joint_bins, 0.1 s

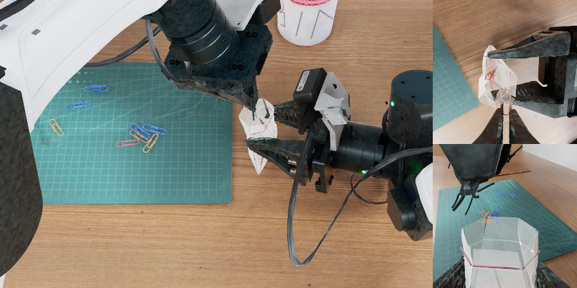R joints 13 123 40 63 -56 -15, 369 -16 70, 32 93 -19, 94 -33 -2, 48. L joints -26 118 104 -67 21 -6, 368 6 142, -2 -38 -92, -34 -86 37, 7. Camera -22 7 715, 50 5 -87, 4 -100 -3

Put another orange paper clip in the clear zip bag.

128 128 128 128 128 128 117 128 128 128 128 128 128 7
